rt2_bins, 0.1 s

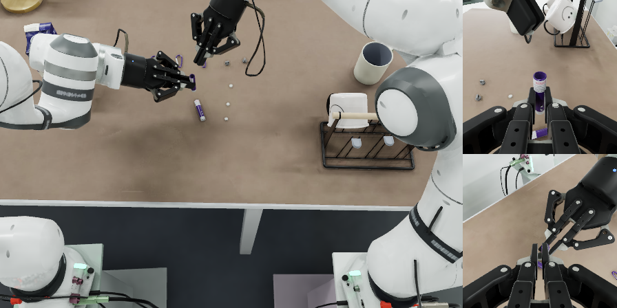R 437 46 207, -57 46 -69, 63 77 -1, 7. L 423 76 132, 6 -91 -41, -100 -7 0, 12. Camera -146 -27 998, 40 0 -91, 2 -100 1

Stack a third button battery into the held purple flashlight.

0 127 129 126 128 128 127 255 128 128 128 128 128 128 255
